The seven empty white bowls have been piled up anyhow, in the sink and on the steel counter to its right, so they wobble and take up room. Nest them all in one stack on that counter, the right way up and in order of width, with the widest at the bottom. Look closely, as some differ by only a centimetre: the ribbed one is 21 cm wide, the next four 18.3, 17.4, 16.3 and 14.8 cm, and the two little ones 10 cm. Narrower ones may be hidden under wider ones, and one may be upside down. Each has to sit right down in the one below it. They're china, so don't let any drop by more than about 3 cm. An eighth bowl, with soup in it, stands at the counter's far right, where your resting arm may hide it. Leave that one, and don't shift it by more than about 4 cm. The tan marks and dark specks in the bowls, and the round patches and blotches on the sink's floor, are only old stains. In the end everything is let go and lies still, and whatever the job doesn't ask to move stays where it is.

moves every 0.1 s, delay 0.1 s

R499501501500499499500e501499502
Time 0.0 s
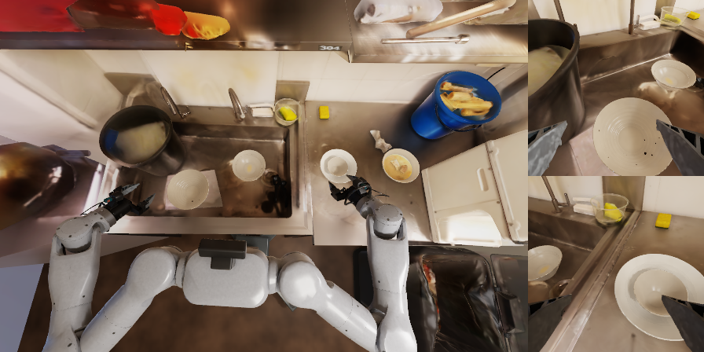C573 R578707314469560574593504535082e586668190 L383705299537559572589500454083e380662179

R496503505500497497500e504498506
R491505510499494495500e508496513
R486508515498491492500e512494520
R481510519499488490500e515492527
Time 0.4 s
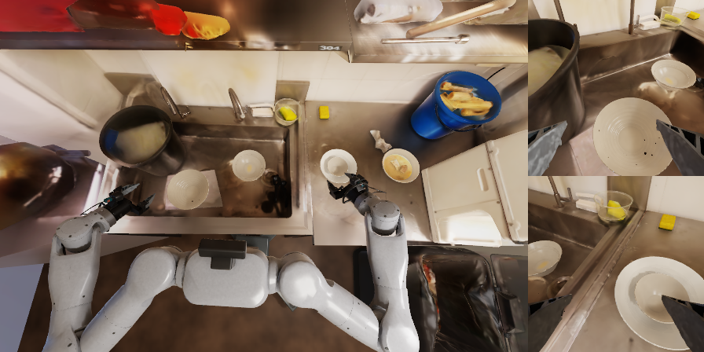C573 R576708317469562572591499541082e588667194 L383705299537559572589500454083e380662179

R474513523499485488500e516490534
R468516525499482486500e517490541
R460517527500479485500e516490547
R453520528501477485500e513491553
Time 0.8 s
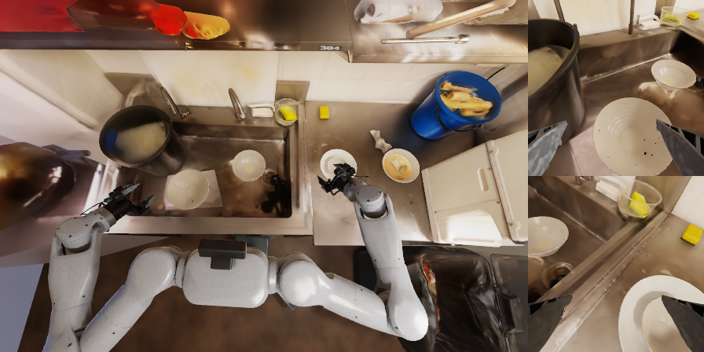C573 R566713326466568565578482560082e594664208 L383705299537559572589500454083e380662179

R445522528501474484500e510493559
R437523525502472484500e505495563
R429524522503470486500e499498565
R422526516504469487500e493501567
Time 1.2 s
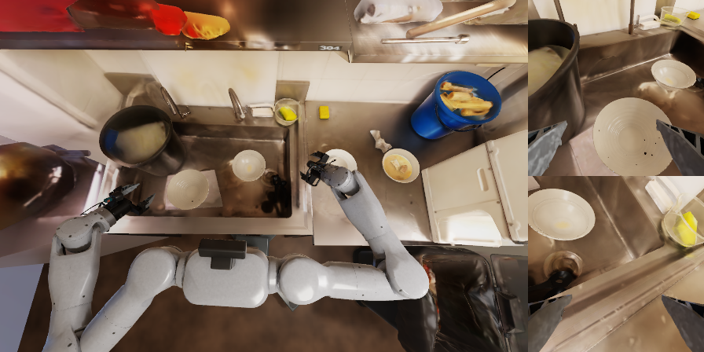C573 R544722337461574554545464582082e597661231 L383705299537559572589500454083e380662179

R416526510506468487500e486503567
R410526503506467489500e480506566
R407527495506466491500e473509565
R405525487507466492500e468511560
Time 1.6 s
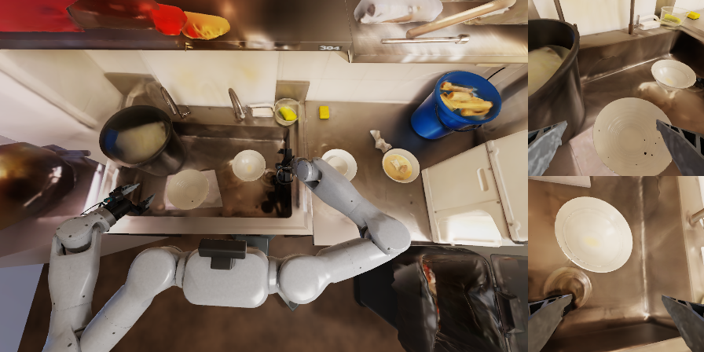C573 R511731341453577543497450587082e591663256 L383705299537559572589500454083e380662179

R405523478507467494500e463513555
R407520471507468496500e460515549
R411518465507469497500e457516543
R416514460507471499500e456516537
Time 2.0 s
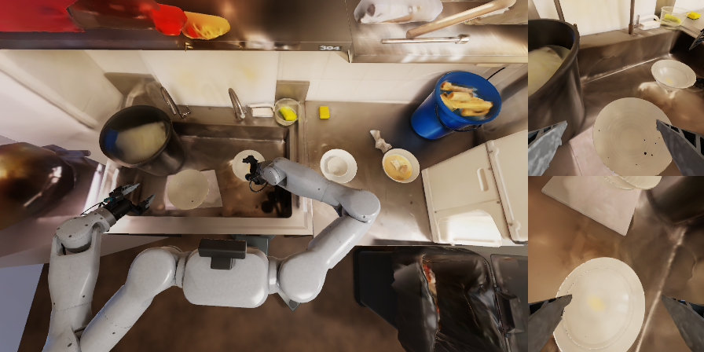C573 R475740333443578528455443569082e576668277 L383705299537559572589500454083e380662179

R423511457507473500500e457515531
R431508457506476501500e459514525
R440506458505479501500e462513520
R451504462505482502500e467511515
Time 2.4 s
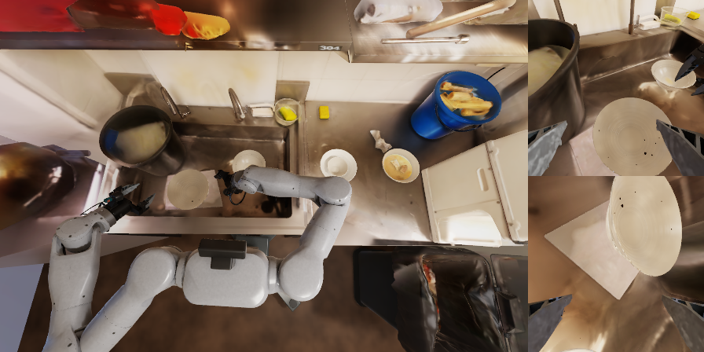C573 R446743316436575514435437541082e560673289 L383705299537559572589500454083e380662179

R461502468504486502500e473508510
R473502476502490501500e480506507
R484501485501494500500e487504504
R493501494e495502502
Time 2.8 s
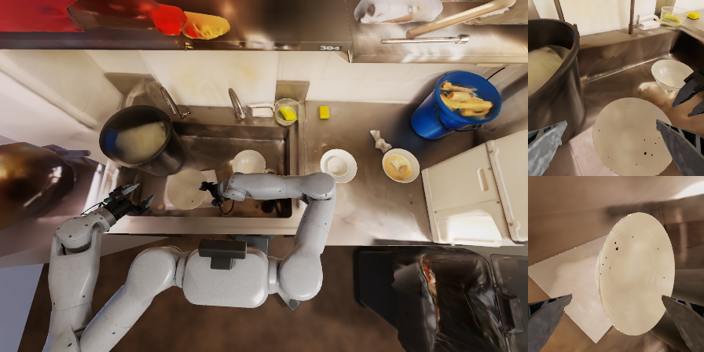C573 R432744305432573506430433525082e550676293 L383705299537559572589500454083e380662179

R498501499
hold
hold
hold
R498506500500500500482
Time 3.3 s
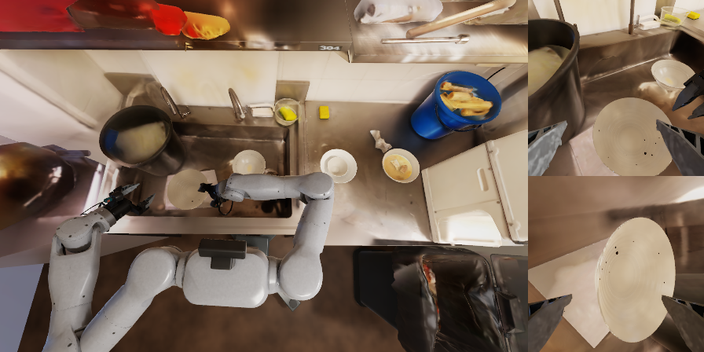C573 R431744304433574505429434524082e549677293 L383705299537559572589500454083e380662179

R497511500500500500482
R496514498500500500471
R497515498499500500479
R496515498499500500474
